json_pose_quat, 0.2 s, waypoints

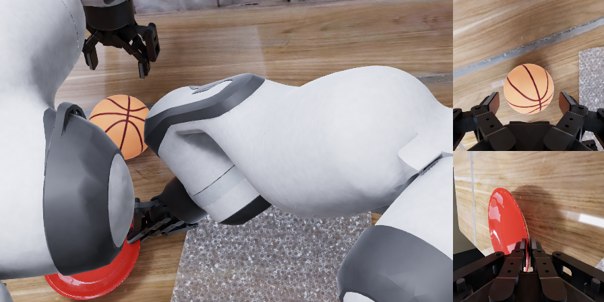R 466 163 61, -5 70 -71, 9 -71 -70, 5. L 717 173 177, -6 3 -100, -33 -94 -1, 79. Camera 43 74 894, 56 -7 -83, -12 -99 0
{"right": {"position": [0.466, 0.163, 0.061], "rotation": [0.379, -0.924, -0.052, 0.007], "gripper": 0.005}, "left": {"position": [0.717, 0.173, 0.177], "rotation": [0.009, -0.985, 0.168, 0.034], "gripper": 0.079}}

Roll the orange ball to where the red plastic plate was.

{"right": {"position": [0.467, 0.172, 0.079], "rotation": [0.401, -0.915, -0.045, 0.016], "gripper": 0.000}}
